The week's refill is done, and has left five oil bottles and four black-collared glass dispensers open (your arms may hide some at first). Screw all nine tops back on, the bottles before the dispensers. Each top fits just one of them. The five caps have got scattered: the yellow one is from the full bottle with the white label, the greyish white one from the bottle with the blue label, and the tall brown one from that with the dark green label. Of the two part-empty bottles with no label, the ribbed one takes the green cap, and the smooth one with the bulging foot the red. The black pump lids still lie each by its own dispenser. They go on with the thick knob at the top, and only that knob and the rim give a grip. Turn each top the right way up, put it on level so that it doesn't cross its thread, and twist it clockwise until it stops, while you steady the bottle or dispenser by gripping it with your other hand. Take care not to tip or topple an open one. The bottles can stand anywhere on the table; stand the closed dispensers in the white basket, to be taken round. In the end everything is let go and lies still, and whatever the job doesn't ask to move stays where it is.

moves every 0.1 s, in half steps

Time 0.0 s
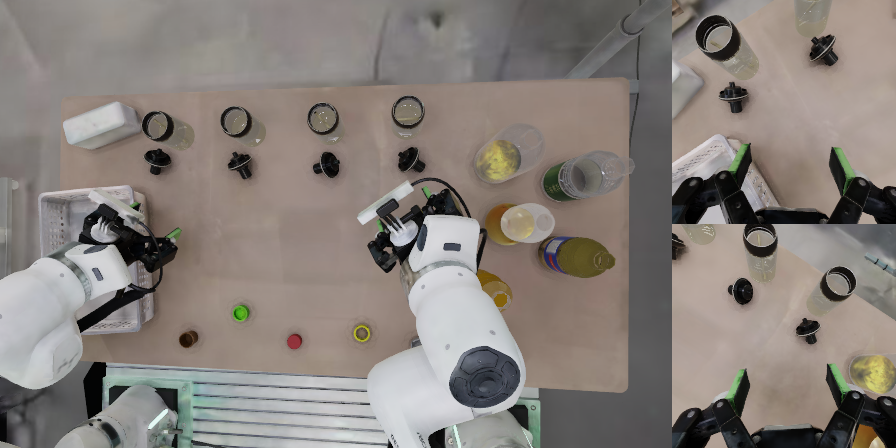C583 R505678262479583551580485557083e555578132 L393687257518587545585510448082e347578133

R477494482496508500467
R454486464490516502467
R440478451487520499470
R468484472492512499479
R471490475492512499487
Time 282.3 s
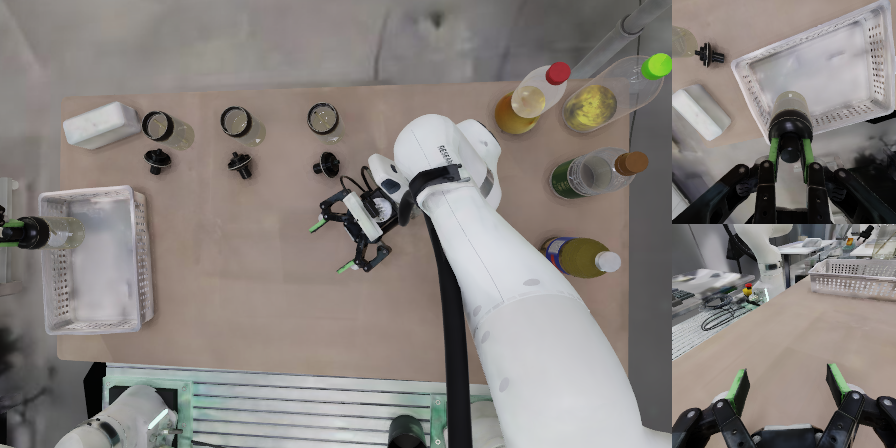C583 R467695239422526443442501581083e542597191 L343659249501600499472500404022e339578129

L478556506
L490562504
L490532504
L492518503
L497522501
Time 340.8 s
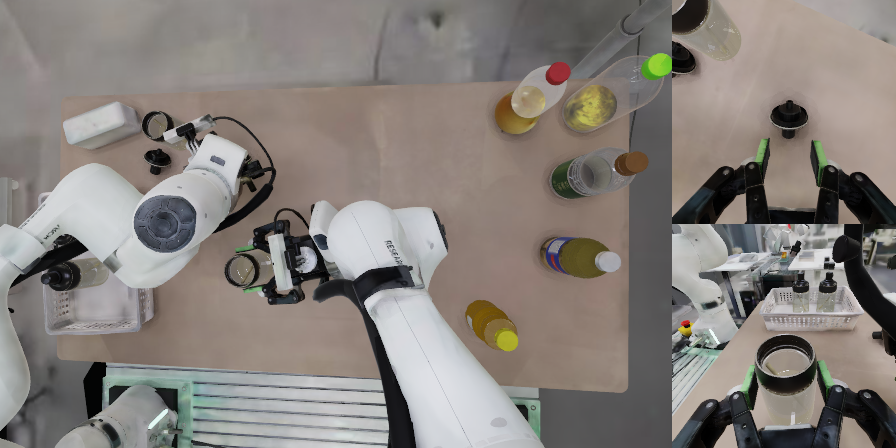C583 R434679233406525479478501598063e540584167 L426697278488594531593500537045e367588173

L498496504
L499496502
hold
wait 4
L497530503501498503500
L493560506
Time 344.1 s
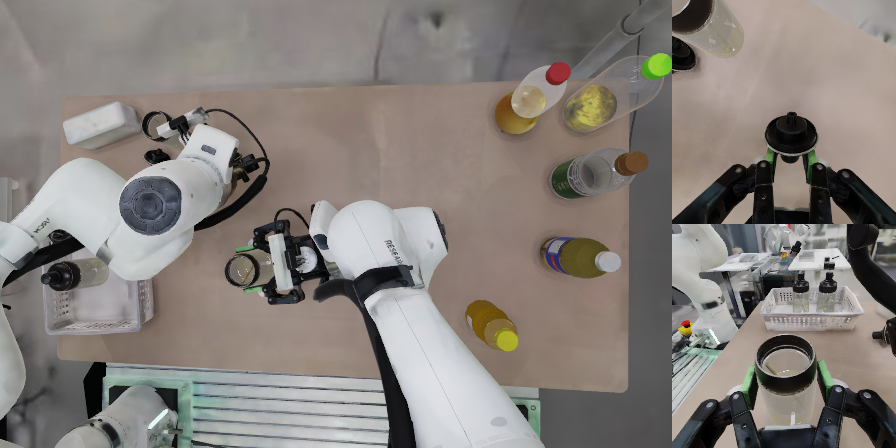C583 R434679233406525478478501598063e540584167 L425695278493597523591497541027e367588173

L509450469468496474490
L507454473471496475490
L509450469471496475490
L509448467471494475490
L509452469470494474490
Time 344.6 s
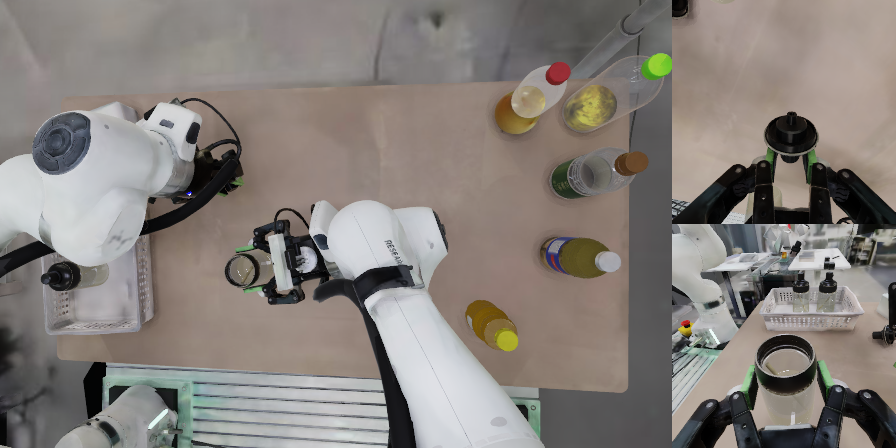C583 R434679233406525478478501598063e540584167 L427684271515599496587489548027e363586172

L508452471471496475490
L510450472471496475490
L510450472471494475490
L509450473471494475490
L510452472471494475490
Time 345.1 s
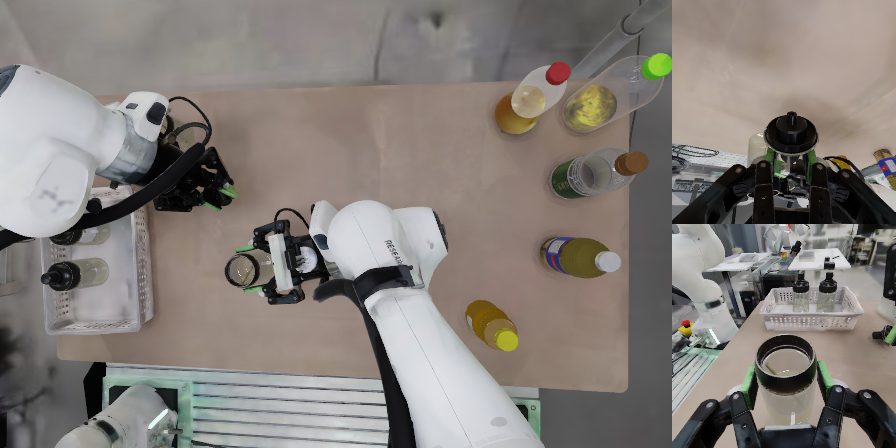C583 R434679233406525478478501598063e540584167 L429673263536589473581485557027e360587174

L510452472471496475490
L507450473471496475490
L507450473473494476490
L508452471473494476490
L510458470471494475490
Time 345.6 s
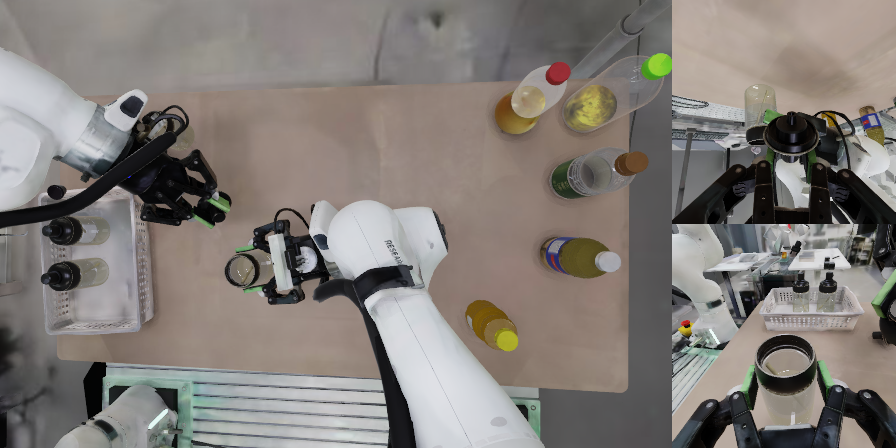C583 R434679233406525478478501598063e540584167 L431663256553572456575484564027e357588176

L508462471471494475490
L507466473471492475490
L509466469473492476490
L509470467474494474490
L508474466474494474490
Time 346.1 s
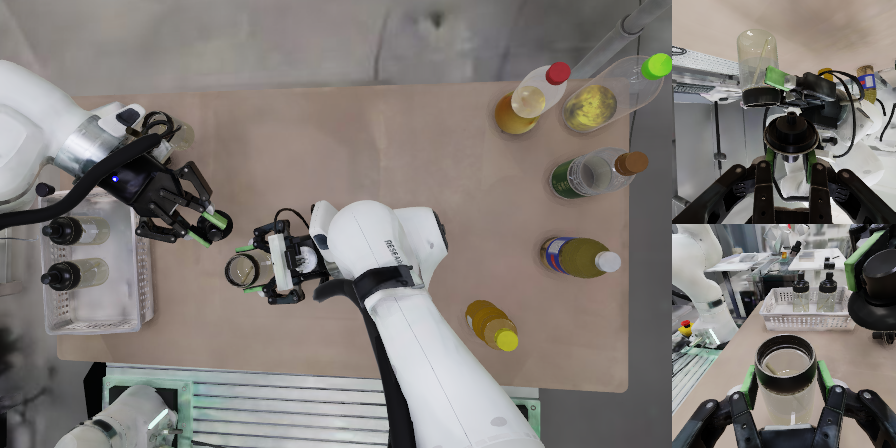C583 R434679233406525478478501598063e540584167 L434655248571543444567487573027e354589178

L508478466471494475490
L508482466471492475490
L509486467471492475490
L508488466473492476490
L508488466474494474490
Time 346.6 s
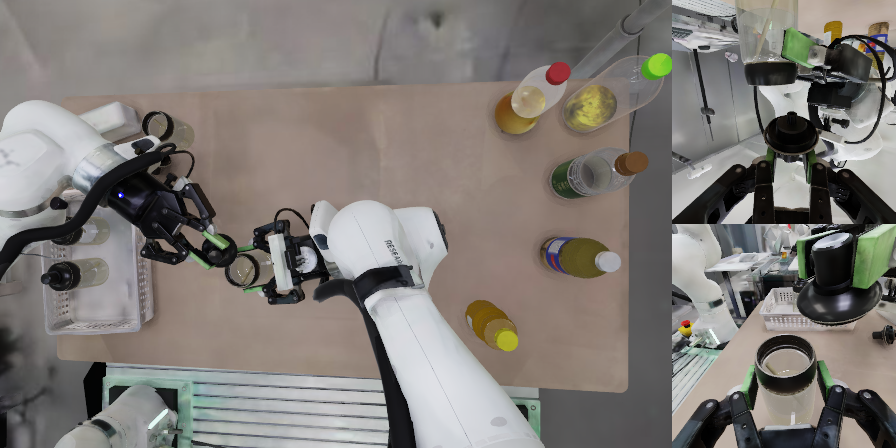C583 R434679233406525478478501598063e540584167 L436652239580511441560494580027e352589180

L508486466474492474490
L507496468473492476490
L505502472478494480490
L505500483486496486490
L502502494494498493490
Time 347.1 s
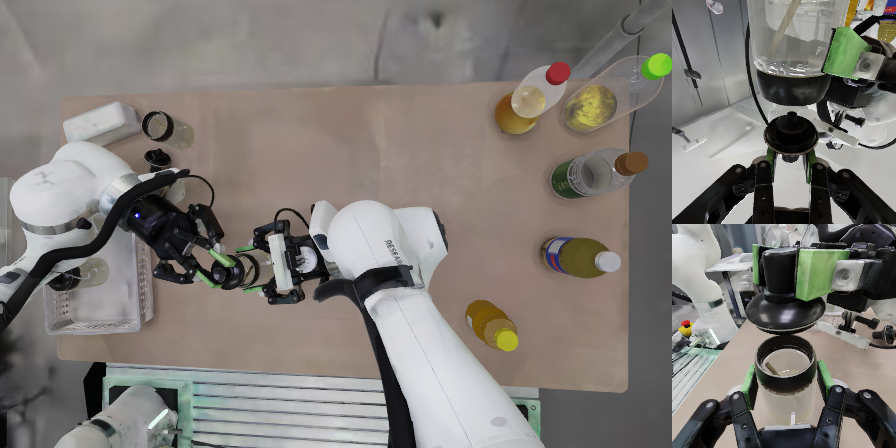C583 R434679233406525478478501598063e540584167 L438653233583486445555501583027e352591182

L498506499
L498510499
L498512499
L498510499
L498512499
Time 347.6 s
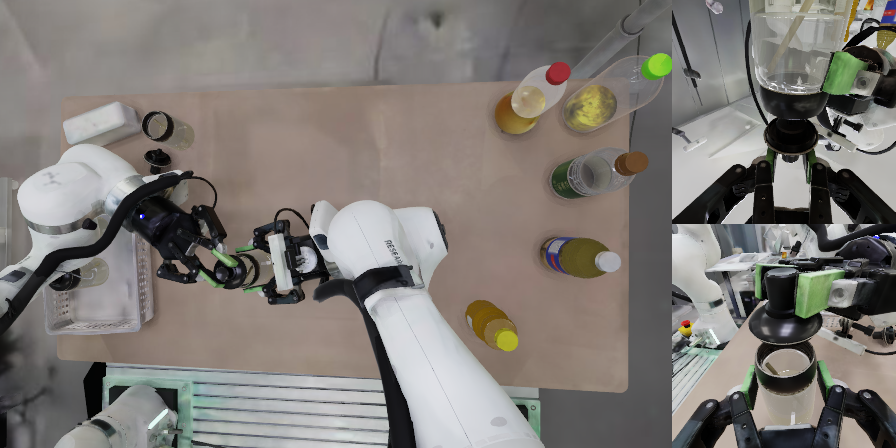C583 R434679233406525478478501598063e540584167 L438656233583486445555501583027e352592183

L498508499
hold
L500496500
L500494500
L501496498
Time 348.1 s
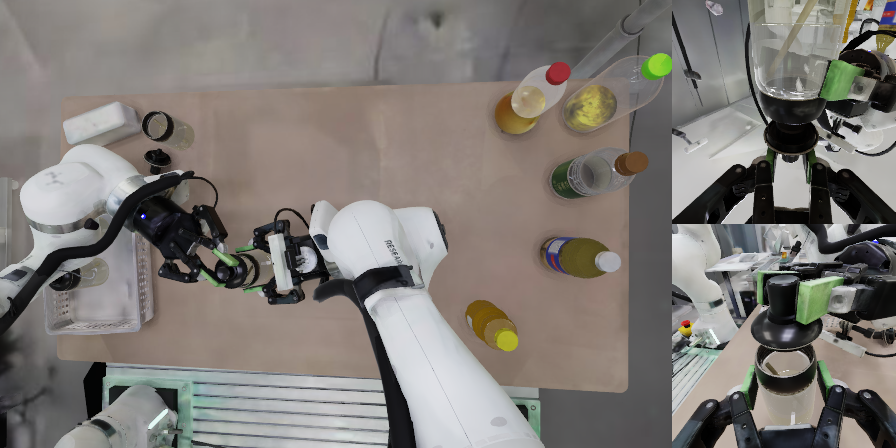C583 R434679233406525478478501598063e540584167 L438657233583486445555500583027e352592184

hold
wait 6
L500506500500498496490
L501512498499498493490
L500512500
L502510501
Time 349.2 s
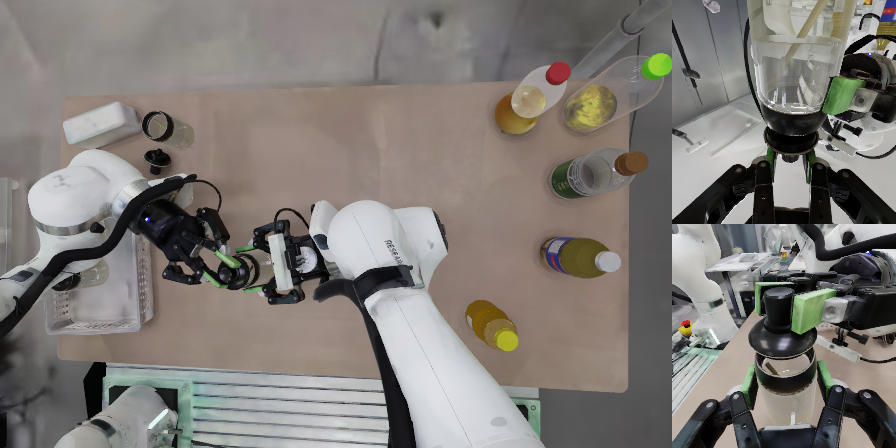C583 R434679233406525478478501598063e540584167 L438659232583483446554499584027e352593185

L501506503500502496490
L500508500
L499512502
L499512502
L499508502
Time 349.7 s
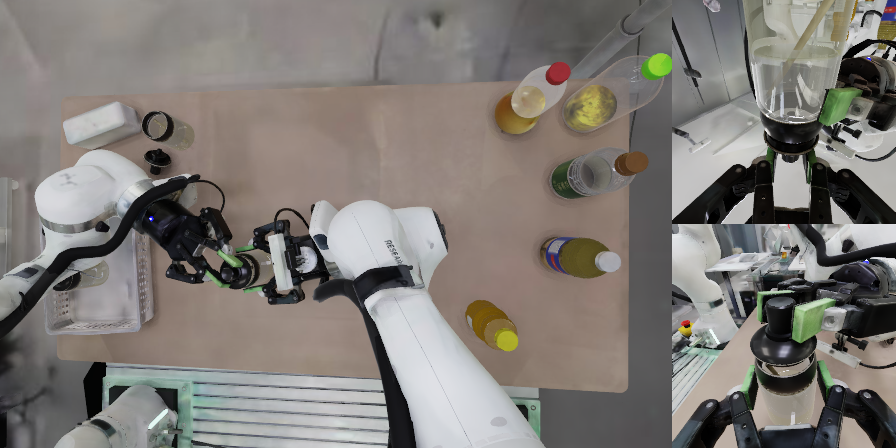C583 R434679233406525478478501598063e540584167 L438661232582482446555498584027e352594187

L499512502
L499514502
L500512500
L502514501
L500516500
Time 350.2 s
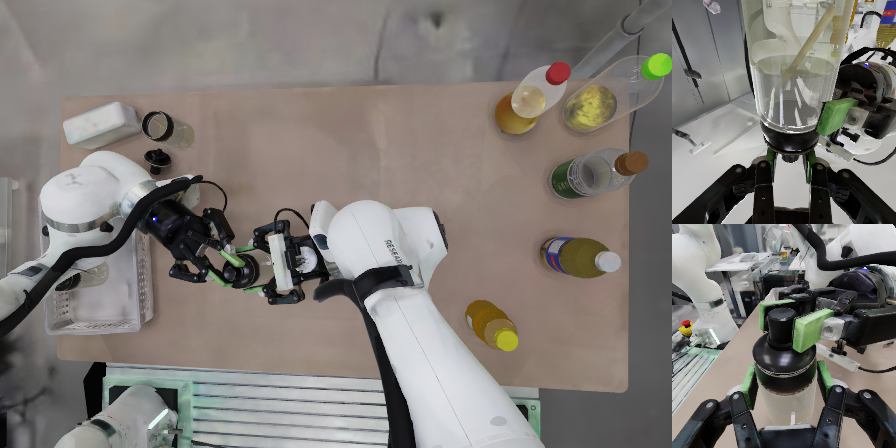C583 R434680233406525478478501597063e540584167 L438663232582481446555498584027e352595188

L499514502
R498496499 L499510502
R498494499 L497508501
R498494499 L498510499
R498496499 L500510500
L500510500
L500510500
L500512500
L499512502
L499512502
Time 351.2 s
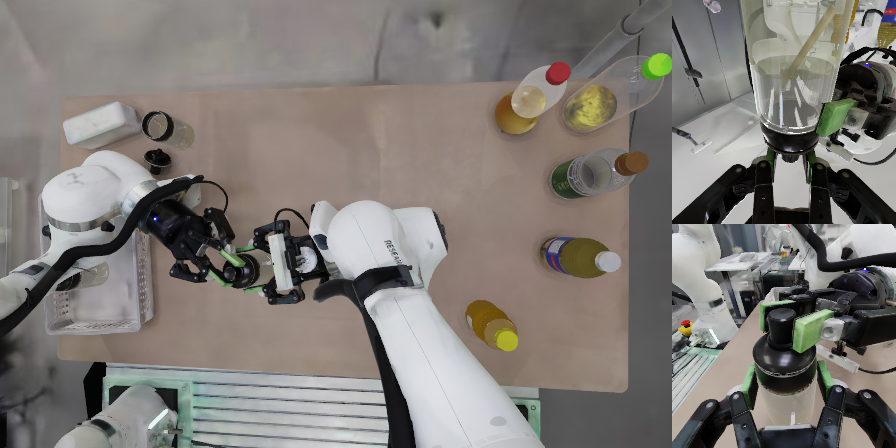C583 R434680233406525478478501598063e540584167 L438663232582481446555498584027e352596189

L499512502501500503521
L500512500501500503521
L500514500501500503521
L500512500502500501514
L501510498500500500505
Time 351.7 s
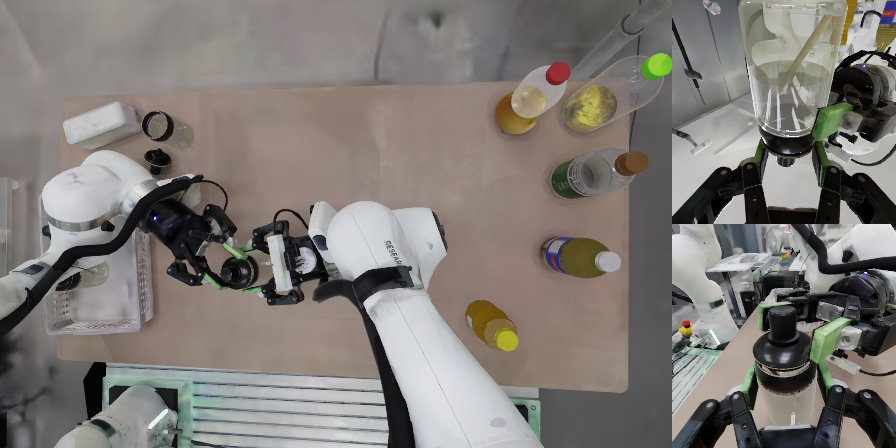C583 R434679232406525478478501597063e540584167 L438664232582481446555498584048e351596189

L501508498
L501506498
L500506500
L500506500
L500506500
L500506500
L500506500
L484486513504500506500
L465466527507500509500
L458456528507500509500
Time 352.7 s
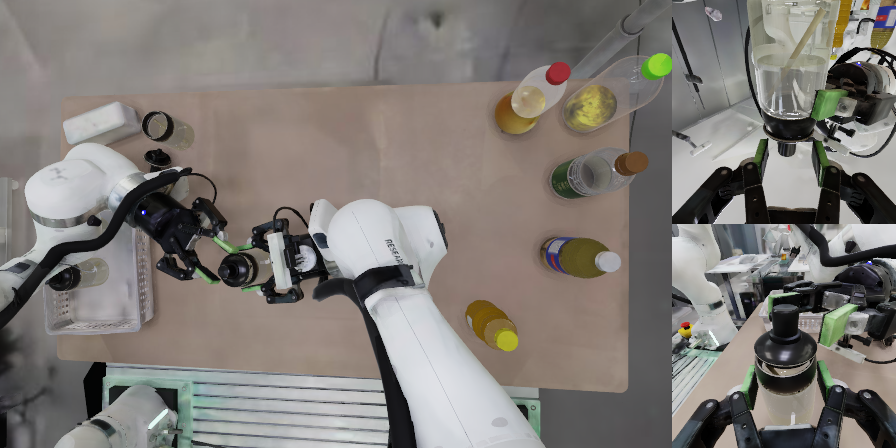C583 R434678233405524479478501598063e540584168 L434660236583487446554498584048e351594186

R502532494 L478478510510502517500
R502552496 L502508496515500526500
R500564500 L510510496521500533500
R497560503 L507506494521500533500
R498550504 L504512495520500534500
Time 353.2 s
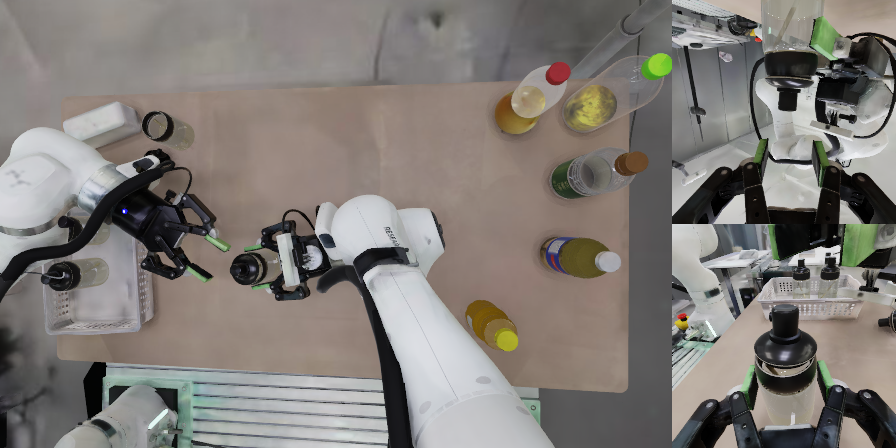C583 R434691233406525478478501597063e537587174 L433661236583516446555498583048e352587176

R497546501 L507514494521500533500
R497532501 L507510494521500533500
R497522501 L507512494519498532500
R497508501 L506514496519498532500
R500504500 L505514493521500533500
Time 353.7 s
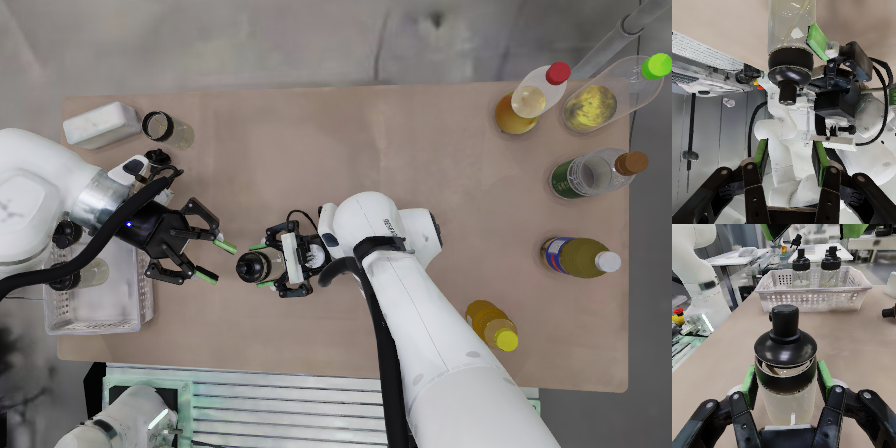C583 R434697233406525478478501597063e536590179 L434665235573550453555498583048e355582163

L505510493520500534500
L506512496520498534500
L506514496521498533500
L504514495521500533500
L505512493519500532500
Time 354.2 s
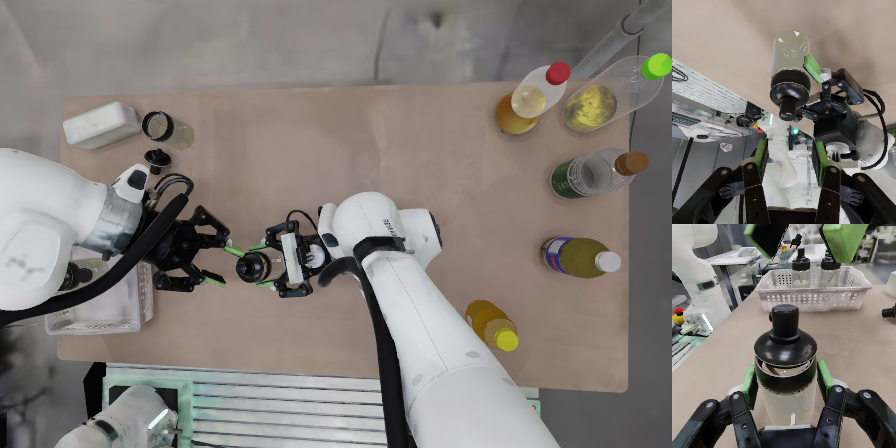C583 R434697233406525478478501598063e536590179 L435668235554577466555499583048e356579152

L506510496519498532500
L504512495521498533500
L503512497520498534500
L504512495520498534500
L503512497521500533500
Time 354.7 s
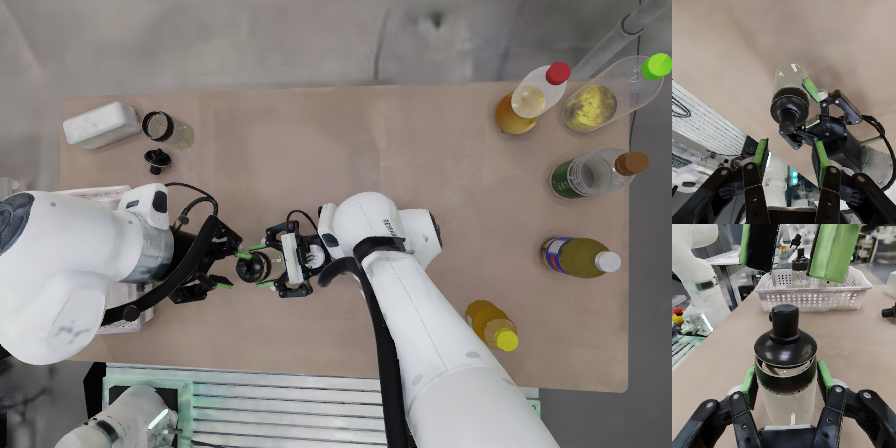C583 R434697233406525478478501598063e536590179 L436672234528594483555499583048e358578146

L503512497521500533500
L503510497521498533500
L503512499521498533500
L505510498521498533500
L504506500511498520500
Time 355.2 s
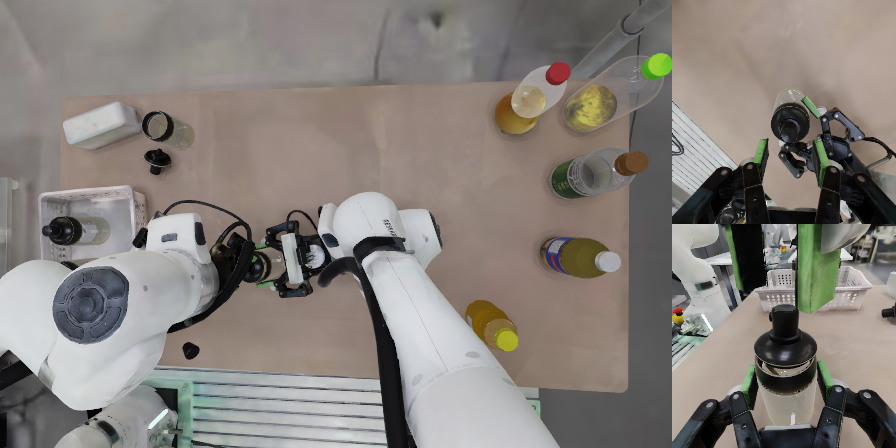C583 R434697233406525478478501598063e536590179 L437674233500600501555499583048e360579144

L504502502501498507500
L496498505
hold
L503498497
hold
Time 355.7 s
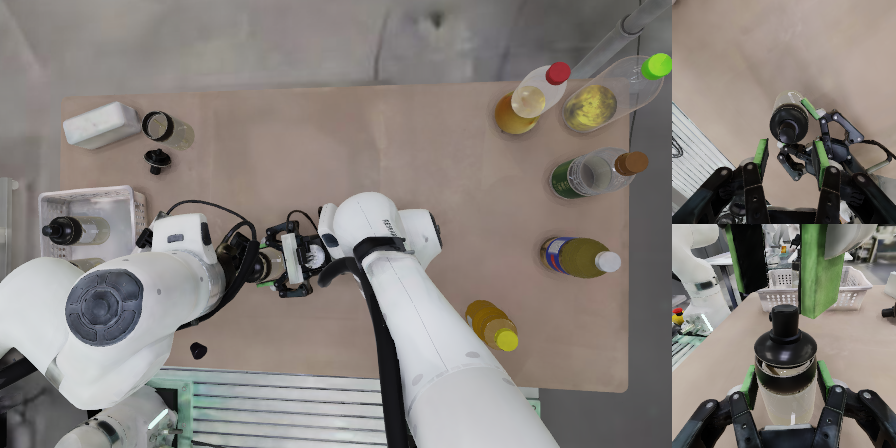C583 R434697233406525478478501598063e536590179 L437674233499600501555500584048e361579146

hold
hold
hold
hold
L494508500498500484500
L487514501496500472500
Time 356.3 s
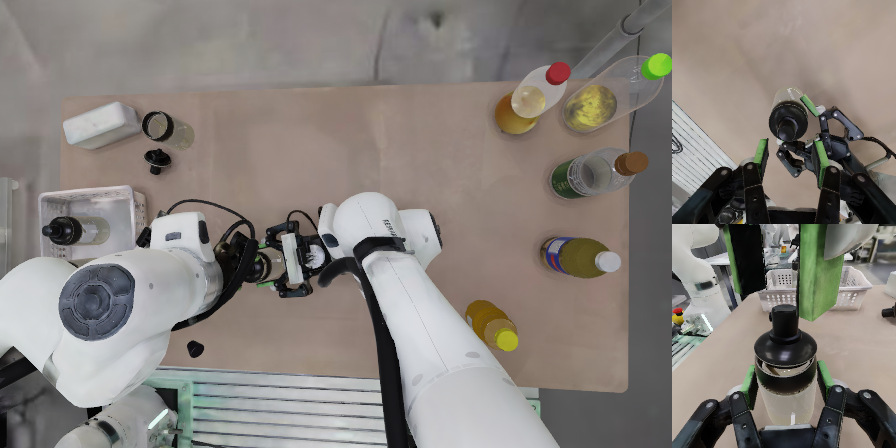C583 R434697233406525478478501598063e536590179 L437675233505600499555498584048e360579145

L482514501497500477500
L493512497499502491500
L508510497
L502516501499500497500
L499518502
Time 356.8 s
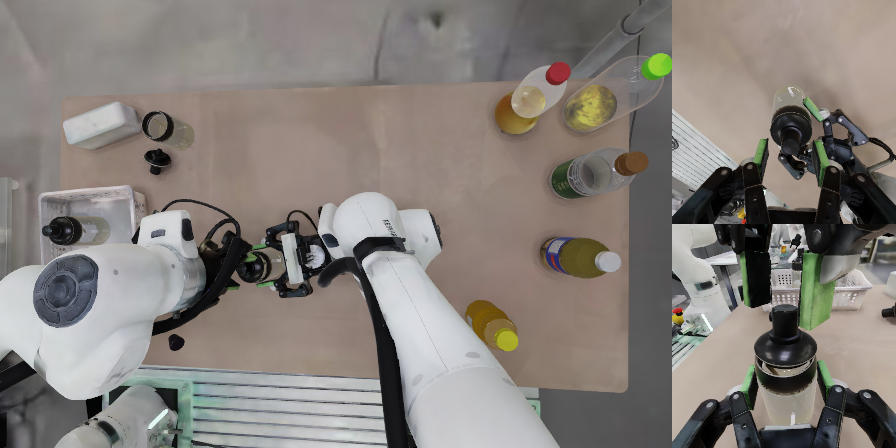C583 R434697233406525478478501598063e536590179 L435679233513599497554495584048e359578143

L499510502
L499508502
L500508500
L502508501
L502504501
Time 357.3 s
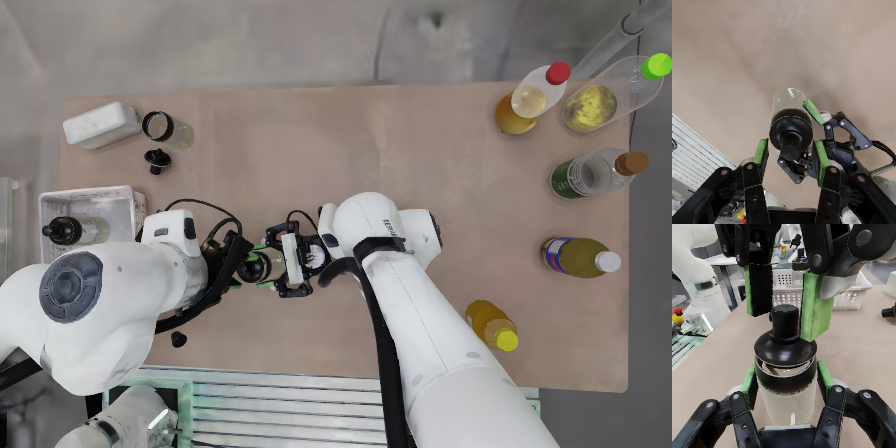C583 R434697233406525478478501598063e536590179 L436680233513599497554495584048e359578144

L499502502503500499460
L499500502503500499460
L498500499501500498460
L498500499500502500464
L498500499500500500473
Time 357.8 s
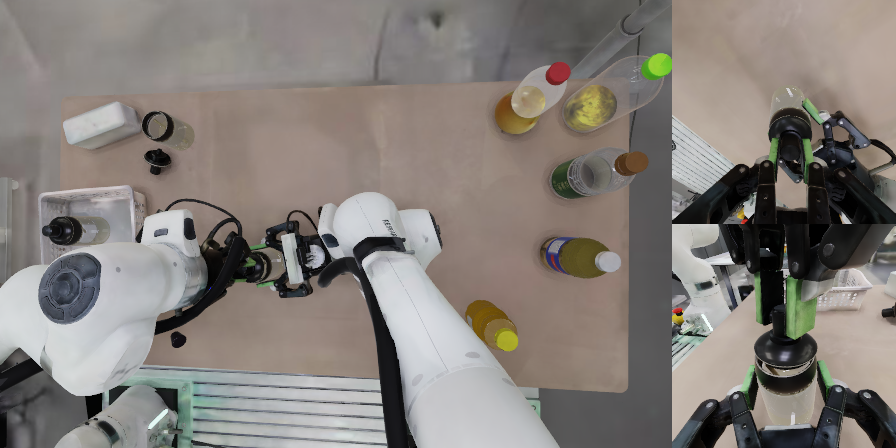C583 R434697233406525478478501598063e536590179 L436680233514599497555494584022e359578143

L497500501500500500478
L497500501500500500478
L498500499500500500478
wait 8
L499496502
L497492501
L502490501501502507490
L506488500505502515490
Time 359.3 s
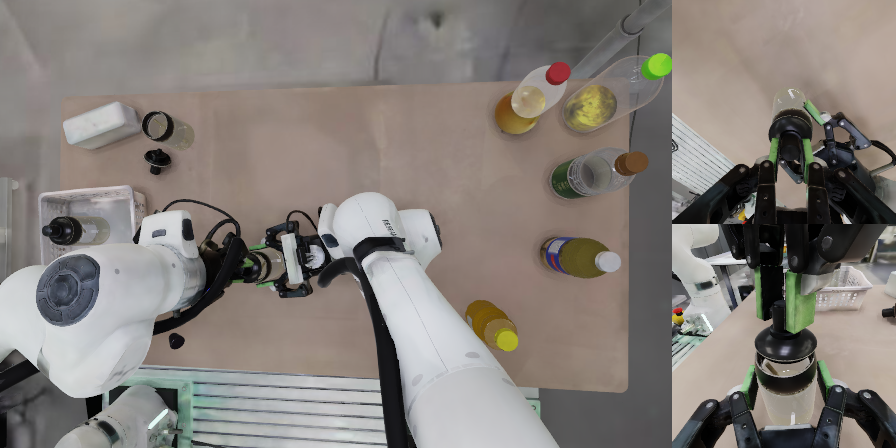C583 R434697233406525478478501598063e536590179 L435679233511599498555495583022e359578143

L512490503504500521490
L514494504504500521490
L508496506503502514490
L505496504
L499496502
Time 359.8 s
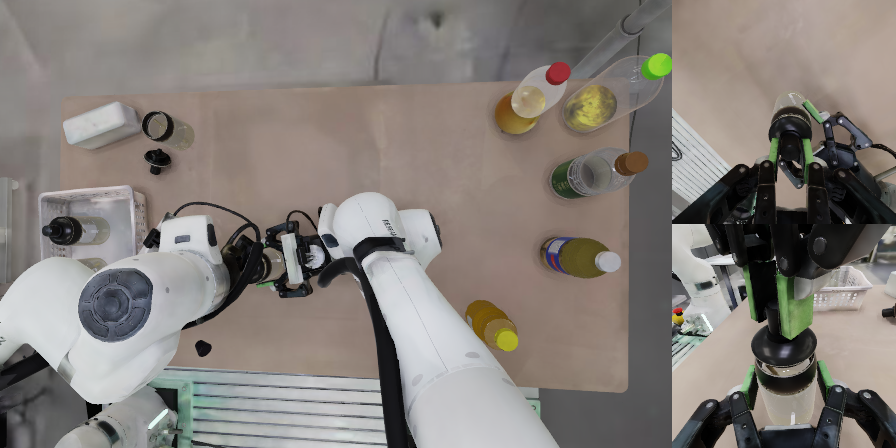C583 R434697233406525478478501598063e536590179 L437679233499600501556500583022e361579146

L498498504
L501496503
L501496503
L501498503
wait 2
L503504499499500497490
L505508498
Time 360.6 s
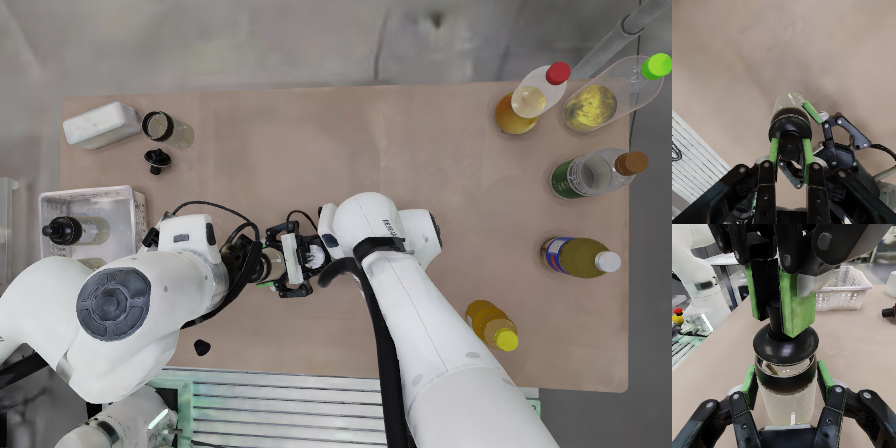C583 R434697233406525478478501598063e536590179 L437679233499600501556500583022e361579146

L505512498
L505512498
L504512500
L502514501
L500516500
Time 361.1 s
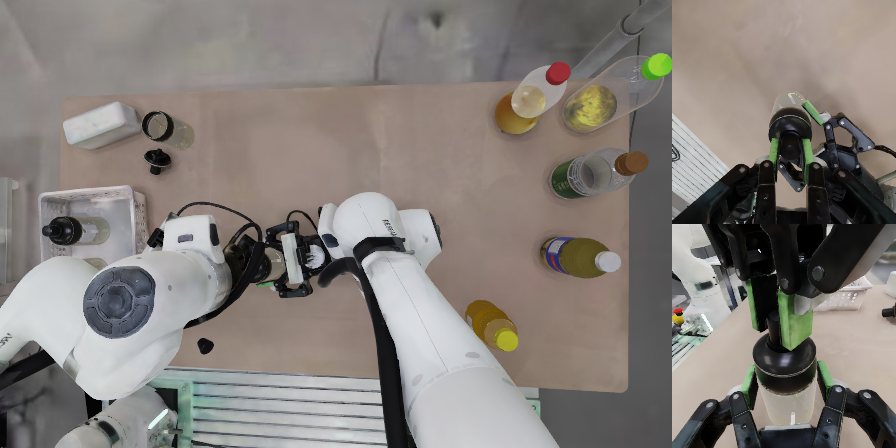C583 R434697233406525478478501598063e536590179 L437681233500600500556500583022e361579147

L500516500
L500500500
hold
hold
hold
hold
L500504500
L500504500
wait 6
L500532500500520500490
L500534500500540500490
L500530500500558500490
L498524499498568499490
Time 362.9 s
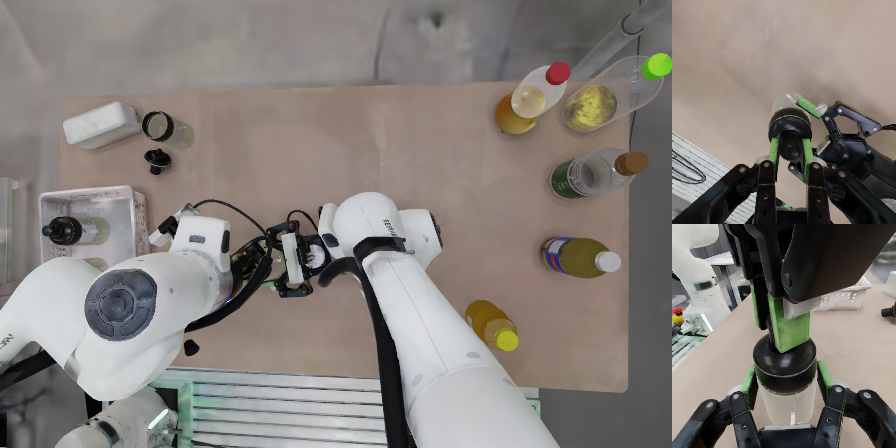C583 R434697233406525479478501598063e536590179 L438681233500600501580499560022e361579147

L498518499498578499490
L498512499498586499490
L498508499499588502490
L500506500499588502490
L500502500500588500490
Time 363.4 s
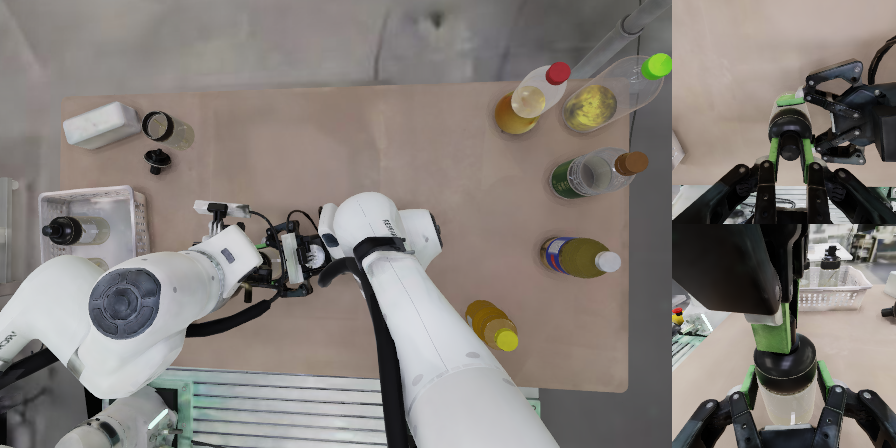C583 R434697233406525479478501598063e536590179 L438682233500600501599500485022e361579148

L500504500498588499490
L500506500498588499490
L500508500500588500490
L500510500500588500490
L500512500500588500490
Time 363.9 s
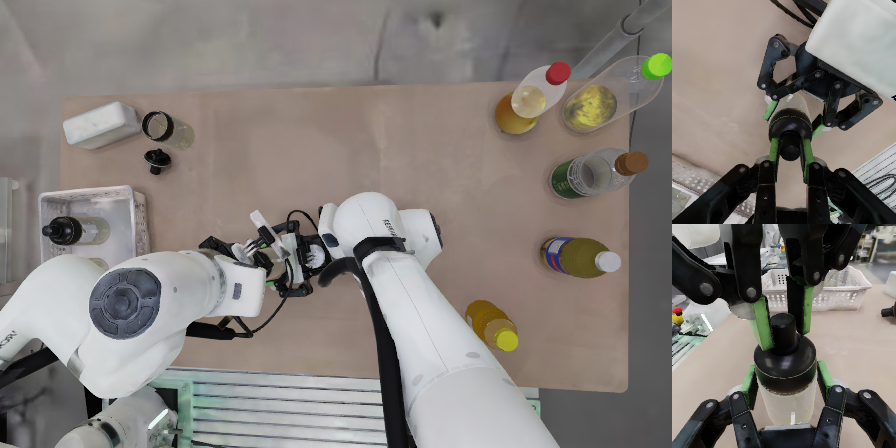C583 R434697233406525479478501598063e536590179 L438682233501600500555500417022e361579148

L501514498500588500490
L501518498500588500490
L501516498498588499490
L501516498498590499490
L501518498500640500490
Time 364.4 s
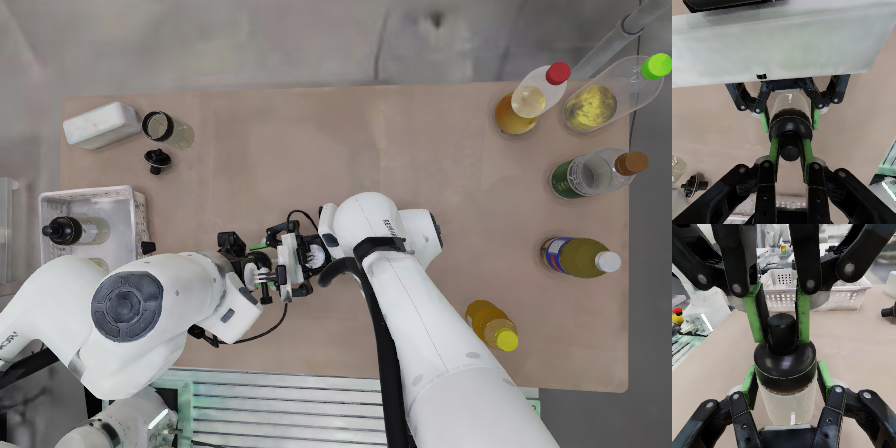C583 R434697233406525479478501598063e536590179 L438682233500600501509501400022e361579148

L501522498498646499490
L501524498498640499490
L500500500500500500490
L500500500500500500490
L500498500501514503490
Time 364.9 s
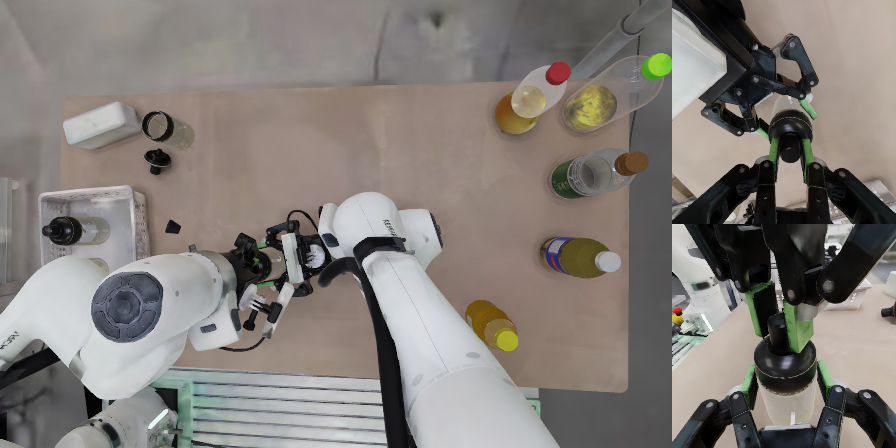C583 R434697233406525479478501598063e536590179 L438682233500600501457501410022e360579148

L500498500500510500490
hold
hold
hold
L500502500
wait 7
L500528500
L500532500
L500528500500512500490
L500522500500524500490
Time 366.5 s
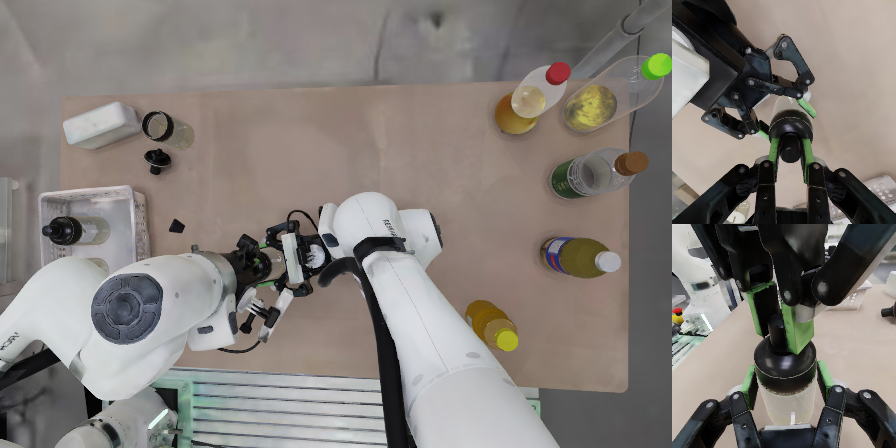C583 R434697233406525479478501598063e536590179 L438682233500600501448501415022e360579148

L500518500498528499490
L500500500500500500490
L500500500500500500490
hold
L500498500
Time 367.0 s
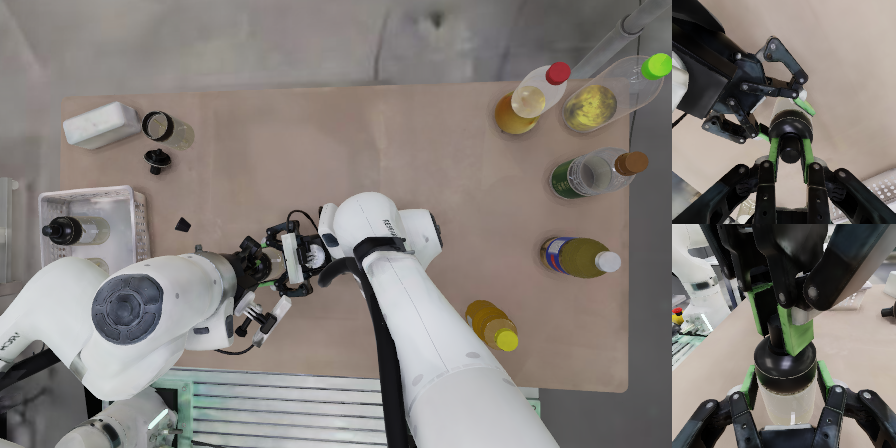C583 R434697233406525479478501598063e536590179 L438682233500600501441501419022e360579148

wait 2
L500494500
L500490500
L500490500
L500490500
L502490501
L502490501
L502490501
L502490501
L501492503
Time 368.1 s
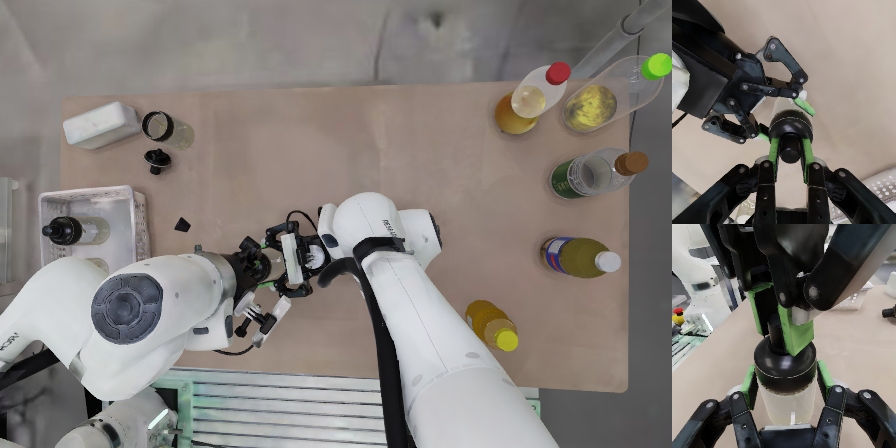C583 R434697233406525478478501598063e536590179 L438682233500600501441501419022e360579148

L501492503
L501494503
L502494501
R500504500 L502496501
R500506500 L502496501
R500506500
R501506498
R501508498501500498520
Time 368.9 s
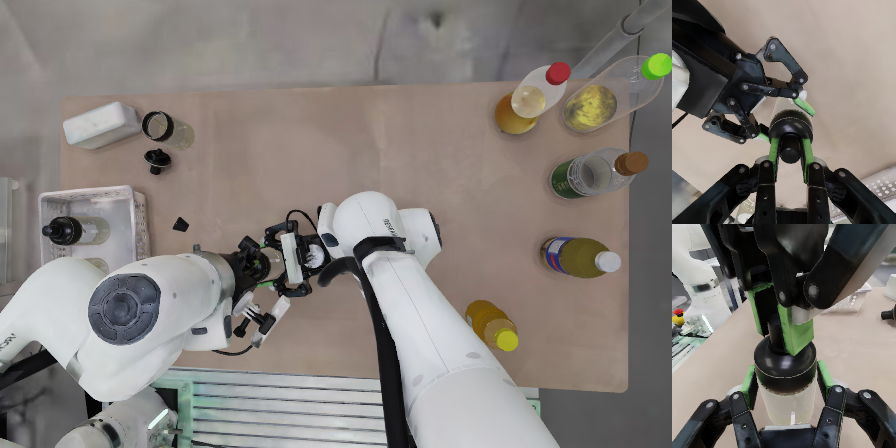C583 R434696233405524478478500597063e536590179 L438681233500600501442501419022e360579148

R501508498501500498520
R501508498501500498520
R499496502500500500514 L494508498
R500490506499502502506 L493518497
R500494504 L497508501
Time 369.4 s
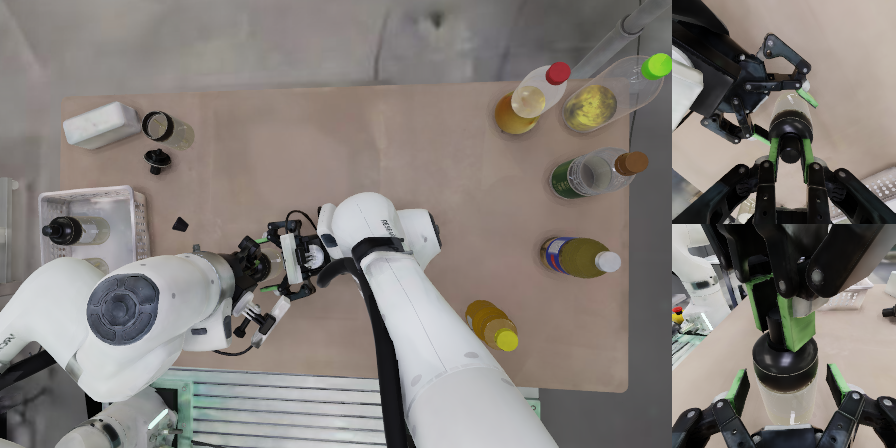C583 R434697233406525478478501598083e536590179 L439681233501600501441501419022e360579148

hold
hold
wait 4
R524496506
R550492510
R561490510 L490472498500494500490
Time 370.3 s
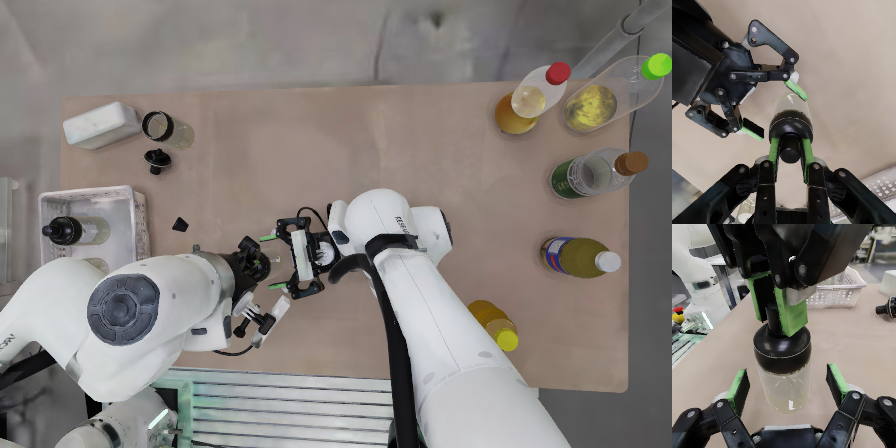C583 R440696235405525479479501598083e538589178 L438681233500600501442501418022e360579147

R550490506 L480444496500488500490
R534494501 L474424494498486499490
R520496500 L463438491498480499490
R512496498 L454458492498472499490
R500500496 L456470492498476499490
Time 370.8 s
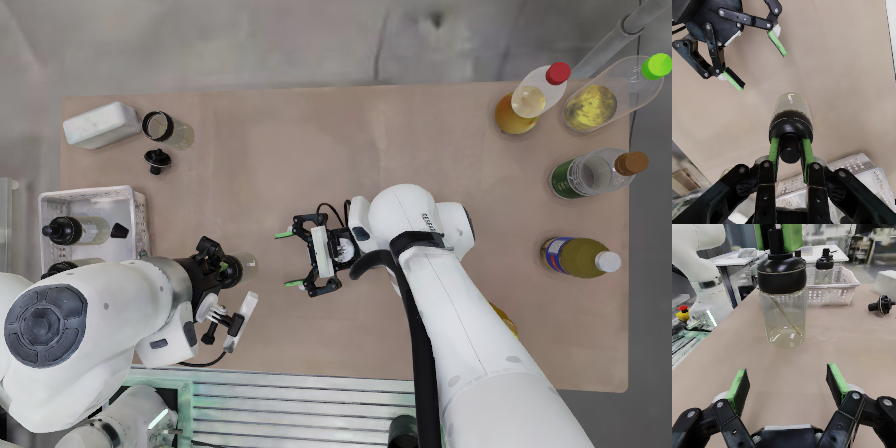C583 R446695236405524479478500598083e540588177 L429666232500600501458501409022e355578138

R500502496 L453468487498478499490
L449466487498474499490
L446468488499476497490
L444474488499478497490
L441484486498478499490
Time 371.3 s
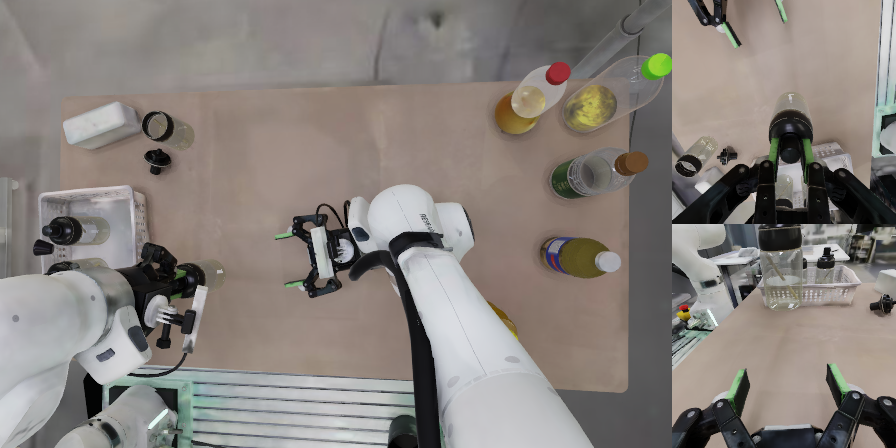C583 R446695235405525479478501598083e540588177 L415658229500600500479500402022e350578128

L432484487498478499490
L456486490501486498490
L459494489501488498490
L448502489498488499490
L427500487498486499490
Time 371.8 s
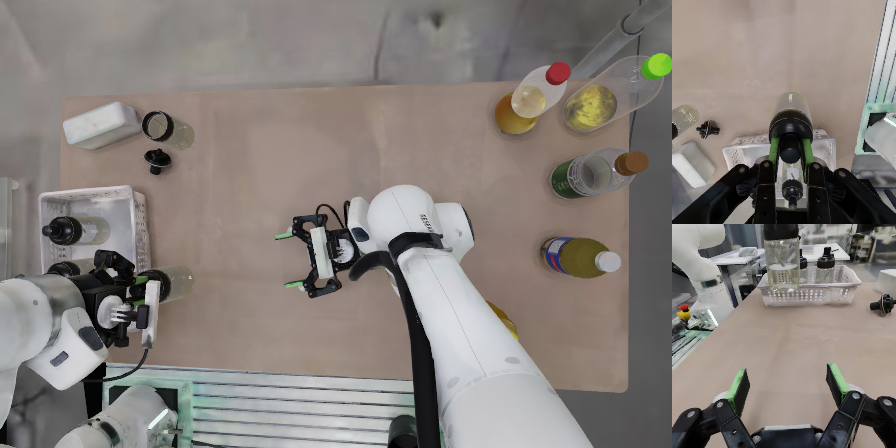C583 R446695235406525479478501598083e540588177 L400657226500600500494500400022e347580119

L450494490501490498490
L456498490501490498490
L446502490500488500490
L425502488500486500490
L451498488501492498490
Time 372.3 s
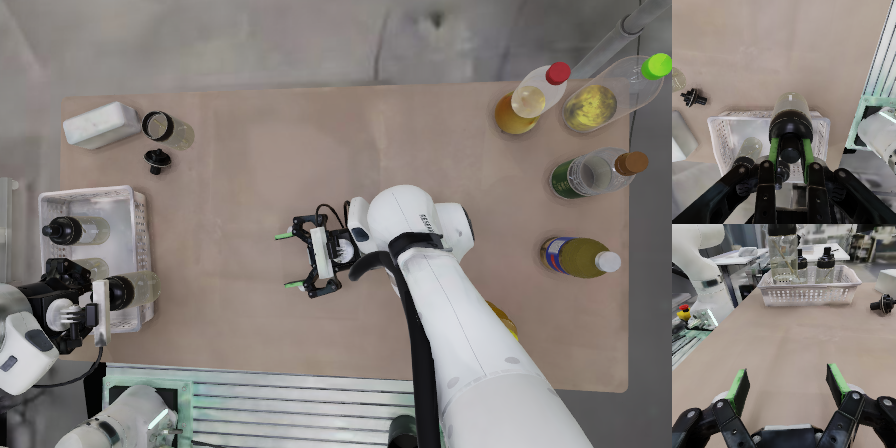C583 R446695235406525479478501598083e540588177 L386656224500600500505500400022e344582111

L456500490501492498490
L445502492498488499490
L425500488500484500490
L450498490501492498490
L456504490501492498490
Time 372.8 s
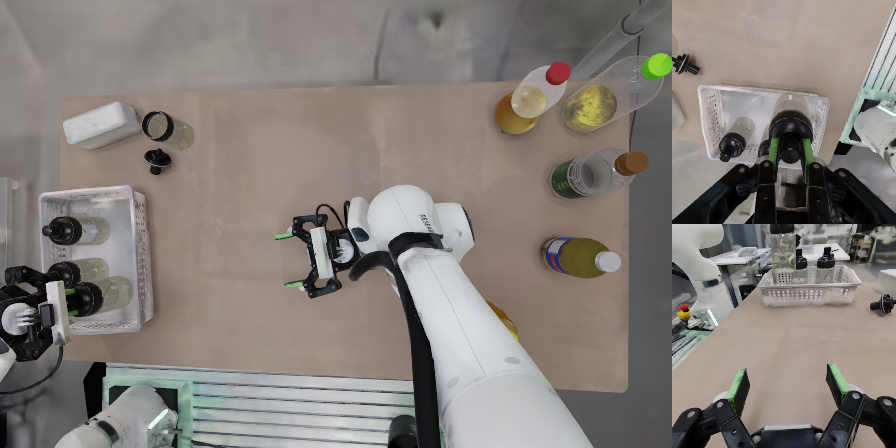C583 R446695235406525479478501598083e540588177 L371656221500600501515501401022e342585104

L446512490498488499490
L427512489500486500490
L454506490500492500490
L480530496
L491554501500498500490
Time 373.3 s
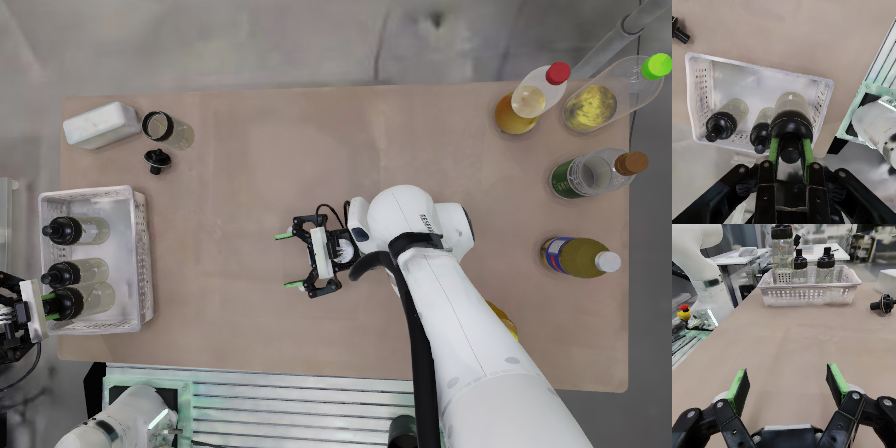C583 R446695235406525479478501598083e540588177 L360661218500600499524499403022e342587099

L486564503
L493534501
L499520502
L501522503
L501534503
